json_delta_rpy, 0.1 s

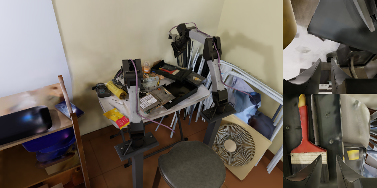R 512 -295 152, 51 15 -85, 26 -96 -1, 21. L 329 144 22, 7 -12 -99, 24 -96 13, 14. Camera -639 590 930, 69 -35 -63, -45 -89 0

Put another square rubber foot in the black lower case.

{"left": {"position": {"x": -0.1, "y": -1.0, "z": -0.1}}}
